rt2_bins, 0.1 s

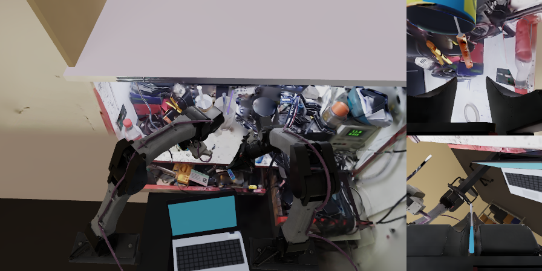R 282 -125 231, -10 76 -65, -40 -63 -67, 3. L 419 95 311, 48 47 -74, -73 69 -4, 48. Camera -97 -42 1051, 54 3 -84, 3 -100 -1

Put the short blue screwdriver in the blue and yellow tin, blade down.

0 130 130 131 128 127 128 255 125 135 131 126 128 128 115
